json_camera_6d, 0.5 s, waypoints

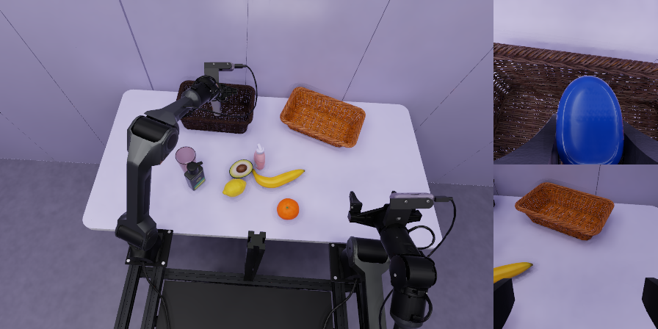R 323 82 744, 0 -55 84, 100 -1 -1, 100. L -119 -262 1063, -6 -17 98, 100 -2 6, 34. Camera 953, 2 -47 -88
{"right": {"position": [0.323, 0.082, 0.744], "rotation": [-0.017, -0.836, -0.549, 1.000, -0.013, -0.010], "gripper": 0.100}, "left": {"position": [-0.119, -0.262, 1.063], "rotation": [-0.010, -0.985, -0.174, 0.998, -0.021, 0.060], "gripper": 0.034}}

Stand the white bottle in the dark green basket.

{"right": {"position": [0.323, 0.082, 0.744], "rotation": [-0.017, -0.836, -0.549, 1.000, -0.013, -0.010], "gripper": 0.100}, "left": {"position": [-0.118, -0.260, 1.069], "rotation": [-0.003, -0.985, -0.175, 0.998, -0.013, 0.054], "gripper": 0.000}}
